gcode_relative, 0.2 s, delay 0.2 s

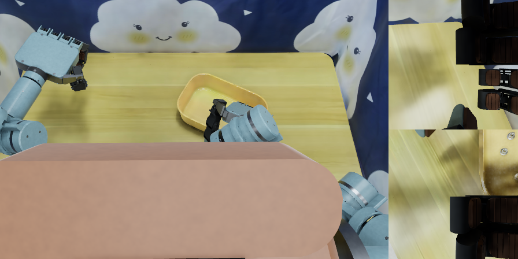R 369 -114 59, -48 38 -79, -40 71 58, 143, tips -78 -43 123, -126 -204 91, -100 -216 88, -14 -81 61, 5 -92 53. L 508 272 167, 2 16 -99, 100 9 4, 18, tips -72 83 100, -69 107 104, -47 120 105, -12 82 60, 8 91 52. Camera 8 -14 846, 44 -2 -90, -1 -100 1

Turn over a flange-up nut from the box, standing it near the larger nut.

T1 G91 G1 X-0.3 Y0.1 Z4.0 A-0.1 B0.5 C0.1 S145.0
T2 G91 G1 X0.0 Y0.0 Z0.0 A0.0 B0.0 C0.0 S19.4
